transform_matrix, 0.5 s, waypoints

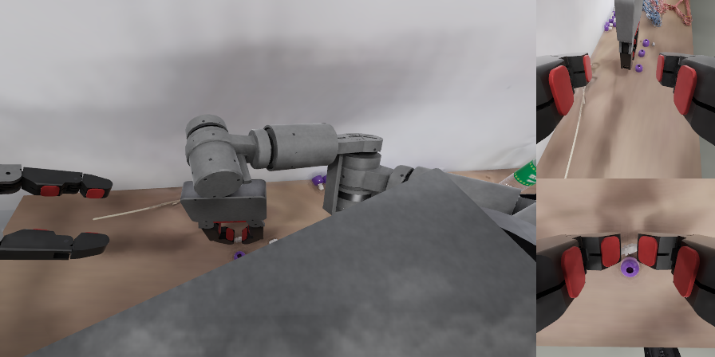R 410 -52 44, 0 0 -100, -40 -92 0, 3. L 472 189 309, -13 -78 -61, -98 19 -4, 106. Base. Head -25 55. Camera 126 -28 778, 50 -22 -84, -42 -91 -1
right matrix: 0.915 -0.402 -0.003 0.410 -0.402 -0.915 0.003 -0.052 -0.004 -0.002 -1.000 0.044; gripper: 0.003
left matrix: -0.148 -0.980 -0.129 0.472 -0.596 0.193 -0.779 0.189 0.789 -0.038 -0.613 0.309; gripper: 0.106
base: 0.000 0.000 0.000
head: -0.437 0.960

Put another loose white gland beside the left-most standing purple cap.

right matrix: 0.916 -0.400 -0.003 0.410 -0.400 -0.916 0.001 -0.054 -0.003 0.001 -1.000 0.027; gripper: 0.000
left matrix: -0.149 -0.980 -0.129 0.471 -0.595 0.193 -0.780 0.188 0.789 -0.040 -0.613 0.309
head: -0.434 0.957
